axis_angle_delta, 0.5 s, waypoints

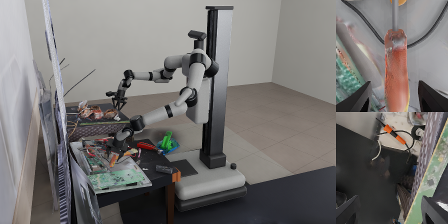R 463 -391 138, 32 10 -94, 33 -95 1, 57. L 617 244 91, 27 -21 -94, -87 36 -33, 44. Base. Camera 833 1616 840, -33 -88 -34, -94 35 0

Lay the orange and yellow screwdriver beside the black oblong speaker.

right position: 0.0 0.0 0.0; rotation: -0.66 0.55 -0.51 0.3; gripper: 5.7
left position: 0.3 -0.3 -1.0; rotation: 0.10 -0.92 0.37 0.6; gripper: 4.6
base: 0.0 0.0 0.0
